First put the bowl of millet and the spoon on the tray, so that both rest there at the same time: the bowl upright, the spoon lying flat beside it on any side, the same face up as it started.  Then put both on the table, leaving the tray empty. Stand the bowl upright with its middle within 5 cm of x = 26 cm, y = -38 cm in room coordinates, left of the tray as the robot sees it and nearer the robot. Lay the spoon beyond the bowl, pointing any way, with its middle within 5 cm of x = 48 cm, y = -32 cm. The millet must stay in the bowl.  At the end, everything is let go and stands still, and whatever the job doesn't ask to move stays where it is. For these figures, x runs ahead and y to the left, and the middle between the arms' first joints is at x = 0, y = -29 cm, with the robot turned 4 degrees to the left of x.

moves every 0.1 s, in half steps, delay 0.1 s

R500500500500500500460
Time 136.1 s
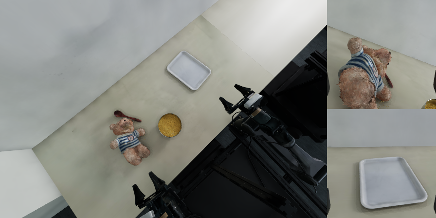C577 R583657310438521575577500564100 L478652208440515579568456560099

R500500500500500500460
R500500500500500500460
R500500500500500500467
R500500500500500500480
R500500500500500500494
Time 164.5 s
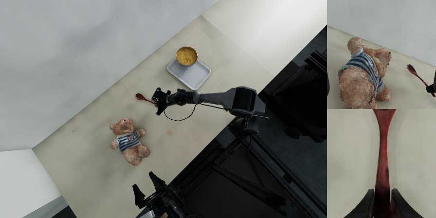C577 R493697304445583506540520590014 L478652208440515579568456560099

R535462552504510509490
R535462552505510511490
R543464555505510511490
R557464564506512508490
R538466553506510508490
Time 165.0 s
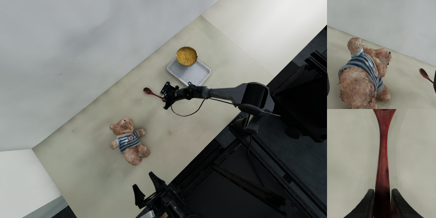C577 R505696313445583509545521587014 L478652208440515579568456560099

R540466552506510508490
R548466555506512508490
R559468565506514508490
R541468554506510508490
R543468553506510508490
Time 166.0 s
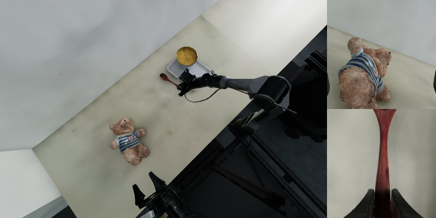C577 R526694331446582518556519581014 L478652208440515579568456560099

R562476552503508505490
R546476540503506505490
R545482539503506505490
R549488543503506507490
R555492547503506507490
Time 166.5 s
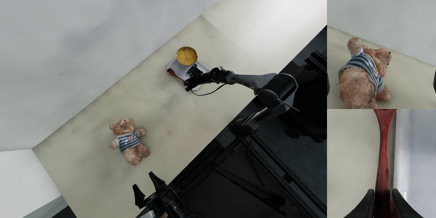C577 R538695339447582521560520577014 L478652208440515579568456560099

R539488537503504507490
R525500526503504505490
R517510518
R515518517
R514516516
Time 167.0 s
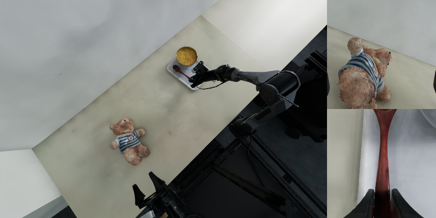C577 R545698345447581523563519576014 L478652208440515579568456560099

R508504512
R501502506500502504490
R495502504
R495504504
R495502504
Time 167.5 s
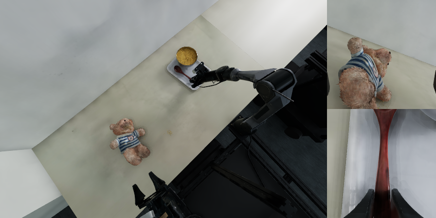C577 R547702346447582523563520575014 L478652208440515579568456560099

R497502504
R495504504
R495500504
R497498504
R499496503
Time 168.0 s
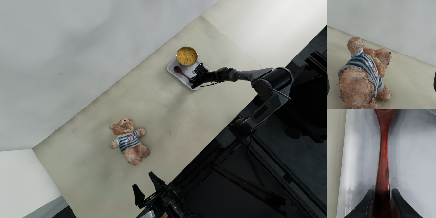C577 R546703346446581524563520575014 L478652208440515579568456560099

R498496501
R498496501
R498496501
R498496501
R498494501
R498496501
R498496501
R498496501
R498496501
R498496501
R498496501
R498496501
R498496501
R498496501
R498496501
R500496500
R500496500
R500496500
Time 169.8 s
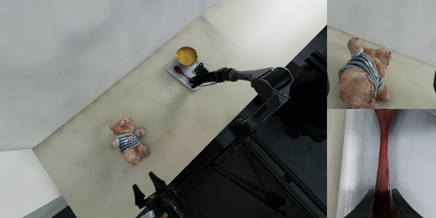C577 R546703346446581524563520575014 L478652208440515579568456560099

R501496502
R501496502
R499496503
R501496502
R501496502
R499494503501500502519
R499490503503500501519
R501488502503500501514
R499486503
R499470503
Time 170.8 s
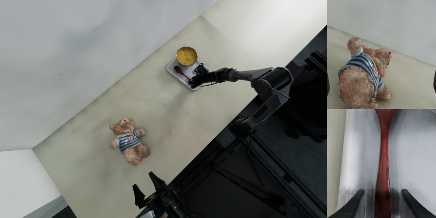C577 R547704346446581523563521575032 L478652208440515579568456560099

R497454504
R498442505507492497500
R497436508514484491500
R495432513522474485500
R492432515525468482500
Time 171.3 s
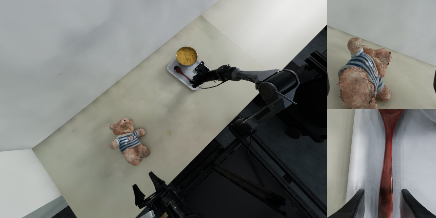C577 R548697346449583522559515579032 L478652208440515579568456560099

R492436517526464479500
R493440519527464476500
R495442522527462476500
R494444525525462477500
R496446529525462477500
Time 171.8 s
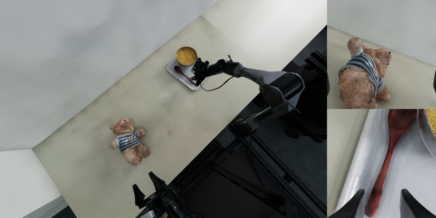C577 R547689349457588521536495593032 L478652208440515579568456560099

R495448531525462477500
R496452533522462476500
R495456536522462476500
R496464535519460475500
R496468535519458475500
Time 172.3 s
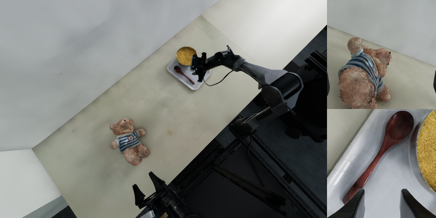C577 R547682354466592521508481598032 L478652208440515579568456560099

R497470537517456474500
R496470539517456474500
R497472541515456475500
R497472541515456475500
R497474541513458476500
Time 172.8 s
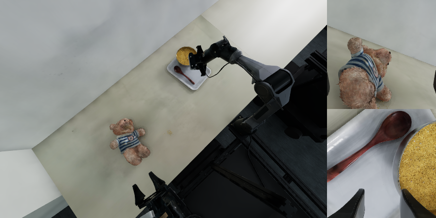C577 R546678361476595519475475594032 L478652208440515579568456560099

R498476538512462479500
R498478534510470484500
R498480529509476487500
R497480526508480489500
R499482525506482490500
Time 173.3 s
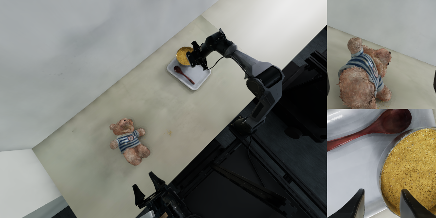C577 R546677367482597518453476585032 L478652208440515579568456560099

R498482523507484492500
R499482522506486493500
R500482524506486495500
R500482520507492497500
R501482517505496497500
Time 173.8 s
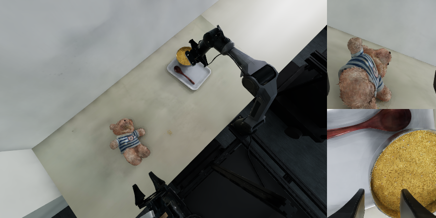C577 R545676370485598516444478580032 L478652208440515579568456560099

R502484514506500499500
R503484512506500499500
R503484512506500499500
R503484512506500499500
R501484513507500501500
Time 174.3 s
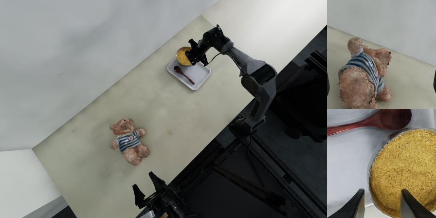C577 R545676370486598516443478579032 L478652208440515579568456560099

R501484511507500501500
R501484511507500501500
R502484510
R502486510
R502486510
R502484510
R502484510
R502484510
R502484510
R502484510
R502486508
R502486508
R502486508
R502486508
R502486508
R501486506
R499488507
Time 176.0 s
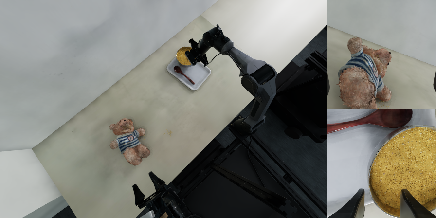C577 R546676370487598517443478579032 L478652208440515579568456560099

R498488505
R498488505
R498490505
R499500503500500500500
R501512502497500499500
R503534501493500494500
R506550499488500493500
R505548497488502493500
R504542498490502494500
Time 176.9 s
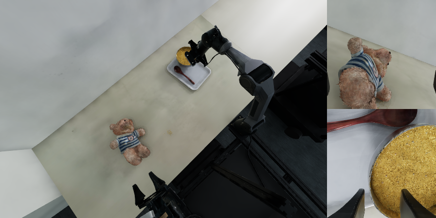C577 R546681371489598514442483580032 L478652208440515579568456560099

R501536497493502494500
R499534498493500494500
R499530498494500496500
R499526498
R499522498
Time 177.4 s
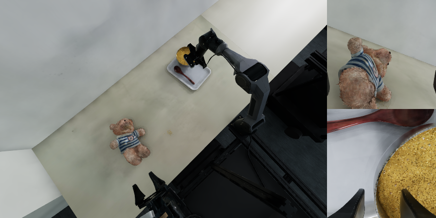C577 R547687371492599510442487580032 L478652208440515579568456560099

R499522498
R498526496
R500528496
R499526498
R497520499
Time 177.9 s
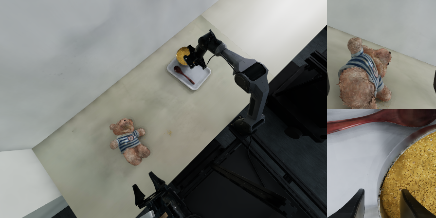C577 R547689370493599509442488581032 L478652208440515579568456560099

R497514499
R497512499
R497512499
R497512499
R497512499
R497512499
R497510499
R499506498
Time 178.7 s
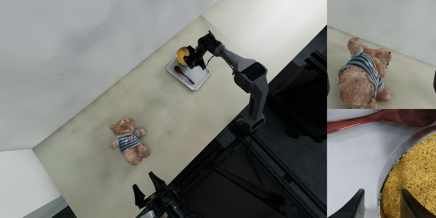C577 R547691370493599509442488581032 L478652208440515579568456560099

R498504496
hold
hold
hold
hold
R497500499500500500467
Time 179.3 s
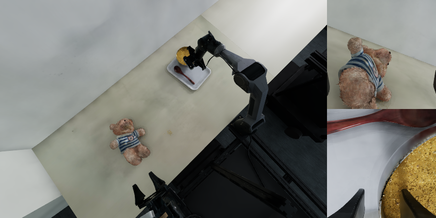C577 R547691370493599509442489581032 L478652208440515579568456560099

R497500499500500500467
R497500499500500500483
R498498501500500500494
R498498501500500500495
R498498501500500500495
R494484505
R490472511
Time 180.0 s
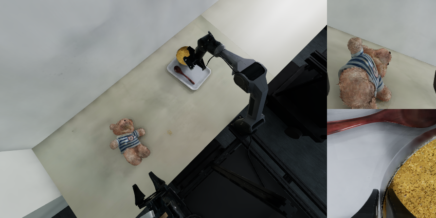C577 R547691370493599508442490581006 L478652208440515579568456560099

R489444510504498503495
R491418504507494506495
R493414477510488506495
R492410455513484509495
R491412449514482511495
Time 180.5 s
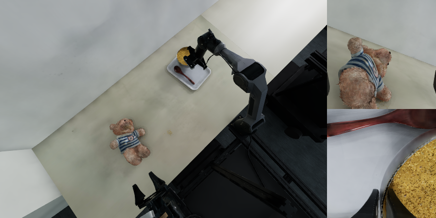C577 R549687366496600504439494579006 L478652208440515579568456560099

R488430442514480511495
R486444438515478513495
R486454438513480514495
R488458437513480514495
R487458435513478514495
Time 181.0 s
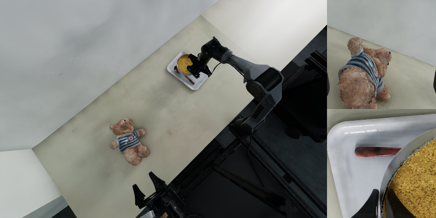C577 R550683349495600503429494570006 L478652208440515579568456560099

R484460439513478514495
R484460437513478514495
R484462433511476515495
R485464434511478515495
R484466433510478513495
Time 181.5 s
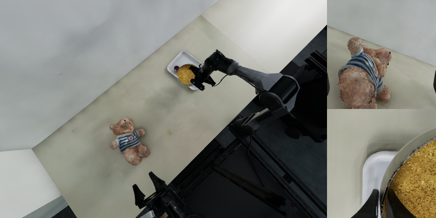C577 R551682332494600503419493558006 L478652208440515579568456560099

R483468431509478514495
R485468434509478514495
R485470434509476515495
R485472430509476515495
R484472433509478515495
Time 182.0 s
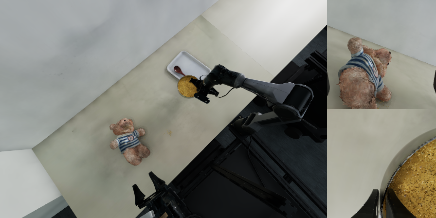C577 R552681316493600502410493544006 L478652208440515579568456560099

R483474431507480514495
R484474428507480514495
R483474431507482514495
R484478428507482514495
R486482427507484514495
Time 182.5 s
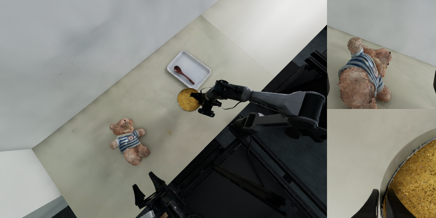C577 R553681298492600500405492529006 L478652208440515579568456560099

R486484432507484514495
R485496436506486513495
R483506444503486512495
R480508457503490512495
R478512477503492512495
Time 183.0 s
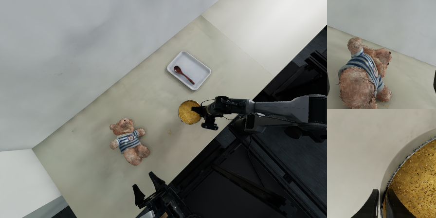C577 R555685284493600500402493517006 L478652208440515579568456560099

R477514493503496512495
R477514502502498510495
R480512505502498510495
R480508505502498510495
R482506504502500510495
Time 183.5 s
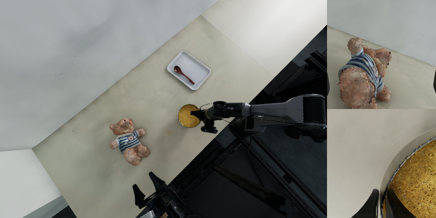C577 R555690282493600500401493516006 L478652208440515579568456560099

R480500505502500510495
R482498504502500510495
R485500505502500510495
R486502504502500510495
R486500504502500510495
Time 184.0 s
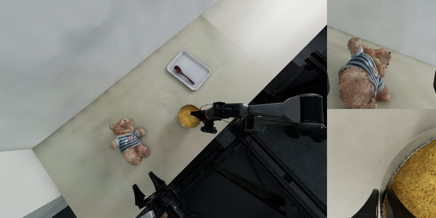C577 R555692282492600500402492516006 L478652208440515579568456560099

R486498504502500508495
R488496503502500508495
R488496503503498507495
R488496503503500505495
R488496503501500506495
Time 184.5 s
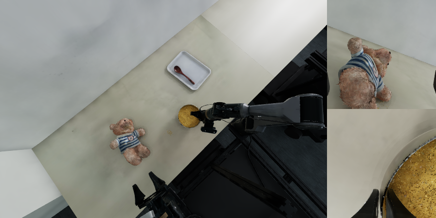C577 R555692282491600500402491515006 L478652208440515579568456560099

R488494503501500506495
R488494503501500506495
R488496503503500505495
R490496502503500505495
R488494503501500506495
R488494503501500506495
R488496503501500506495
R488496503501500506495
R488494503501500506495
R488494503503500505495
R488496503503500505495
R488494503501500506495
R488494503501500506495
R488496503501500506495
R490496502501500506495
R490494502501500506495
R488494503503500505495
R488496503503500505495
R490496502501500506495
R488494503501500506495
R495492503501500506528
R498488501501500506528
R500486500503500505519
R506486499
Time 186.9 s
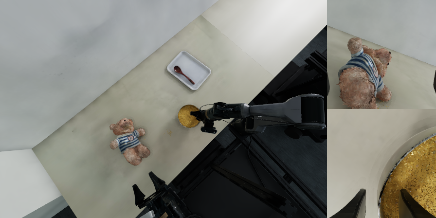C577 R554691282488599501402488515032 L478652208440515579568456560099

R509476500
R509466500
R507452506500510500500
R502440510498518501500
R497446530497532504500
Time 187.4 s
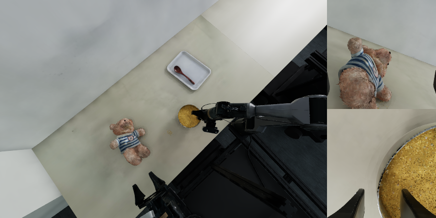C577 R554685282486599501403486518032 L478652208440515579568456560099

R494458549495540504500
R492474559494546507500
R492482559494548507500
R491488555493550508500
R488494554493550508500
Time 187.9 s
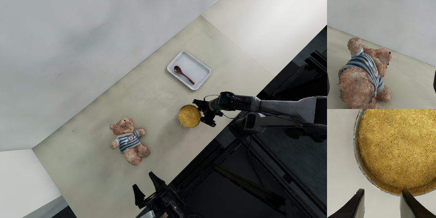C577 R553680293483598504413483546032 L478652208440515579568456560099

R487498552492550506500
R485500553493550508500
R482500555494550510500
R482500555494550511500
R482500555493550512500
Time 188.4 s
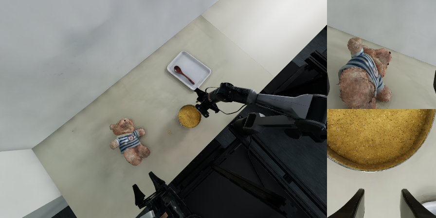C577 R552681304481598506433483573032 L478652208440515579568456560099

R483500554493550512500
R483500554494550511500
R483500554494550511500
R482500555495550513500
R482500555493550514500
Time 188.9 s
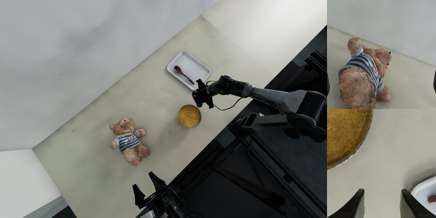C577 R551682313478597509462483591032 L478652208440515579568456560099

R482500555493550514500
R483500554493550514500
R484500556495550513500
R483502557495550513500
R483504559493550514500
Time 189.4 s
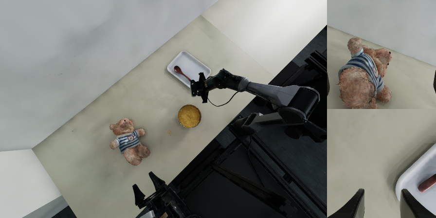C577 R548684323475596513495486599032 L478652208440515579568456560099

R484504560493550514500
R484504560493550514500
R482504561494550516500
R483508563496550515500
R484508565496550515500
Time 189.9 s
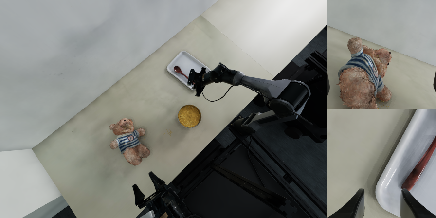C577 R546687333473595517529491595032 L478652208440515579568456560099

R483510563496546515500
R486510560496542515500
R488506550497534512500
R489504543498528510500
R490502536500522509500
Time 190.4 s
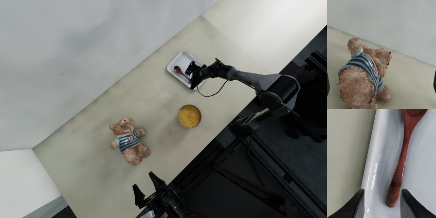C577 R544690342472594521553496585032 L478652208440515579568456560099

R491502533500518509500
R494500529501516506500
R493498528501514506500
R494498525501514506500
R495500527501514506500
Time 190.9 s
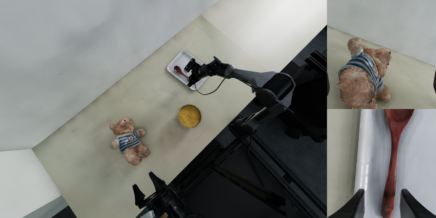C577 R543692346472593523561499580032 L478652208440515579568456560099

R495500527501512506500
R495496522502508504500
R496494515502506504500
R497492512502504504500
R498492510
